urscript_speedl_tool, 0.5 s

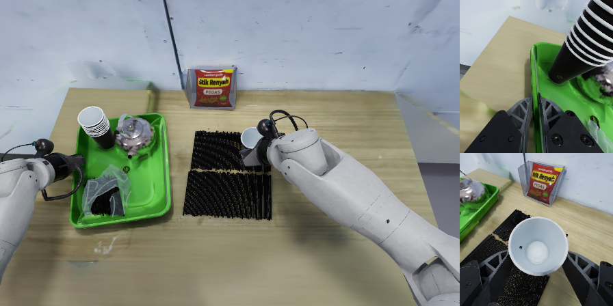R 67 709 429, -31 77 56, 88 0 48, 65. L -457 797 440, 11 74 66, 97 -23 10, 10. Camera 832, 0 87 50, 100 0 0

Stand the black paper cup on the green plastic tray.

speedl(in_tool([-0.005, -0.256, -0.032, 0.15, 0.01, -0.18]), a=5) # right
rq_move(72) # right
speedl(in_tool([0.000, 0.000, 0.000, 0.00, 0.00, 0.00]), a=5) # left
rq_move(255) # left
